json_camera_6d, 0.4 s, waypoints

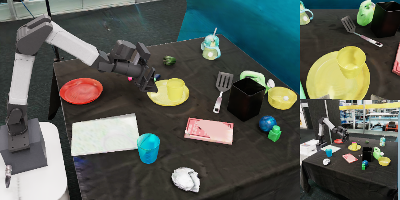R 8 -58 1238, 84 19 51, 33 57 -75, 73. Camera 805, 0 -79 -61
{"arm": {"position": [0.008, -0.058, 1.238], "rotation": [0.434, -0.800, -0.415, 0.329, 0.569, -0.753], "gripper": 0.073}}

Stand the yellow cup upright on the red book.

{"arm": {"position": [0.009, -0.048, 1.245], "rotation": [0.453, -0.793, -0.408, 0.329, 0.574, -0.750], "gripper": 0.073}}
